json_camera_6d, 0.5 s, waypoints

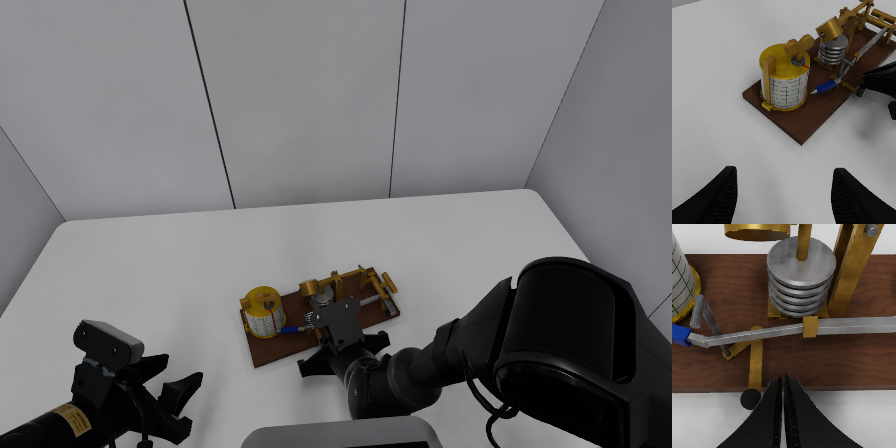R -5 195 663, -26 -2 97, 94 -25 24, 0. L -207 193 503, 36 -7 93, 89 30 -33, 52. Camera 635, -1 -73 -69
{"right": {"position": [-0.005, 0.195, 0.663], "rotation": [-0.240, -0.967, -0.082, 0.937, -0.253, 0.243], "gripper": 0.000}, "left": {"position": [-0.207, 0.193, 0.503], "rotation": [0.258, -0.950, -0.173, 0.895, 0.303, -0.328], "gripper": 0.052}}

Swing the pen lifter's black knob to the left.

{"right": {"position": [-0.032, 0.201, 0.662], "rotation": [-0.238, -0.969, -0.068, 0.937, -0.248, 0.246], "gripper": 0.000}, "left": {"position": [-0.207, 0.193, 0.503], "rotation": [0.259, -0.950, -0.173, 0.895, 0.303, -0.328], "gripper": 0.053}}
